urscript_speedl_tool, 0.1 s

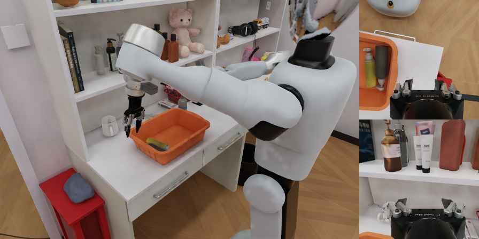R -72 522 1238, -83 27 48, 51 2 86, 84. L -195 601 863, -15 99 -7, -54 -14 -83, 55. Camera 835, 0 53 85, 100 0 0

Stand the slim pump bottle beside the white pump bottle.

speedl(in_tool([-0.064, 0.053, -0.012, 0.04, 0.04, 0.01]), a=5) # right
rq_move(44) # right
speedl(in_tool([0.000, 0.000, 0.000, 0.00, 0.00, 0.00]), a=5) # left
rq_move(121) # left
